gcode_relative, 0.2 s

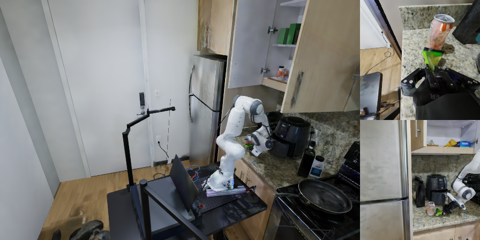R 428 193 30, 25 75 -62, 95 -32 -1, 17. Camera -820 -911 1013, 38 83 -41, 91 -41 0

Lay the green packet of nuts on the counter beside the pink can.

G91 G1 X0.4 Y0.2 Z-1.1 A0.2 B-0.1 C0.1 S5.7
